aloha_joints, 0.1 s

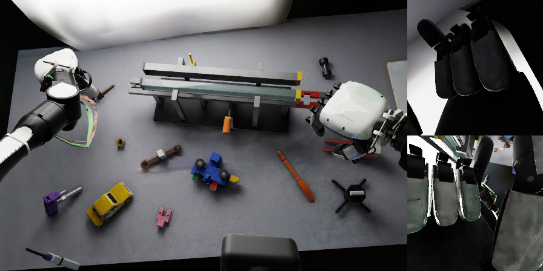R joints -26 -29 41 -63 17 0, 343 -138 168, -45 54 -71, -73 -69 -5, 30, tips 48 101 69, 50 46 74, 23 76 8, 36 74 -7, 49 74 -22. L joints 38 -51 78 72 37 -55, 479 421 86, 33 -39 -86, 76 65 -1, 25, tips 27 -104 63, 26 -54 66, 13 -81 3, 28 -79 -10, 44 -78 -23. Camera 142 22 852, 28 12 -95, 7 -99 -11
[0.670, -0.898, 1.359, 1.254, 0.646, -0.957, 0.25, 0.027, -0.104, 0.063, 0.026, -0.054, 0.066, 0.013, -0.081, 0.003, 0.028, -0.079, -0.010, 0.044, -0.078, -0.023, -0.462, -0.498, 0.720, -1.107, 0.295, -0.002, 0.32, 0.048, 0.101, 0.069, 0.050, 0.046, 0.074, 0.023, 0.076, 0.008, 0.036, 0.074, -0.007, 0.049, 0.074, -0.022]

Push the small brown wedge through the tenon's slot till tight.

[0.689, -0.940, 1.399, 1.248, 0.677, -0.973, 0.31, 0.027, -0.104, 0.063, 0.026, -0.055, 0.066, 0.013, -0.081, 0.003, 0.028, -0.079, -0.010, 0.044, -0.078, -0.023, -0.462, -0.498, 0.720, -1.107, 0.295, -0.002, 0.37, 0.048, 0.100, 0.069, 0.050, 0.046, 0.074, 0.023, 0.076, 0.008, 0.036, 0.074, -0.007, 0.049, 0.074, -0.022]
